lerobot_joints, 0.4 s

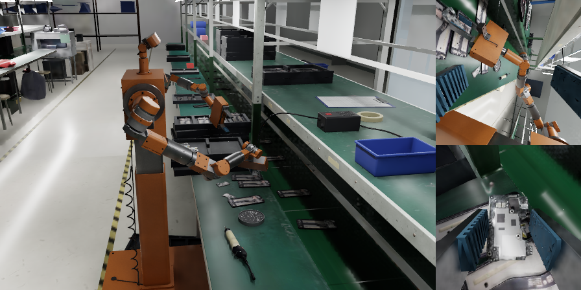R joints 145 -102 -138 -44 49 53 -25, 551 152 52, 32 60 -74, 87 -49 -2, 39. L joints -109 -16 135 -127 -121 22 -28, 422 280 288, 35 -87 -35, 17 -31 94, 87. Camera 93 -1707 899, 13 93 -34, 99 -13 0
{"right_j1.pos": 145.3, "right_j2.pos": -102.4, "right_j3.pos": -137.7, "right_j4.pos": -44.1, "right_j5.pos": 49.2, "right_j6.pos": 53.4, "right_j7.pos": -24.5, "right_grip.pos": 45, "left_j1.pos": -108.8, "left_j2.pos": -16.5, "left_j3.pos": 135.5, "left_j4.pos": -126.8, "left_j5.pos": -121.0, "left_j6.pos": 21.6, "left_j7.pos": -27.6, "left_grip.pos": 99}

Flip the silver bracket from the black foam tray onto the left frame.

{"right_j1.pos": 147.3, "right_j2.pos": -107.0, "right_j3.pos": -138.5, "right_j4.pos": -32.0, "right_j5.pos": 50.4, "right_j6.pos": 47.2, "right_j7.pos": -28.6, "right_grip.pos": 0, "left_j1.pos": -109.6, "left_j2.pos": -16.4, "left_j3.pos": 136.0, "left_j4.pos": -126.8, "left_j5.pos": -120.4, "left_j6.pos": 21.5, "left_j7.pos": -28.4, "left_grip.pos": 100}
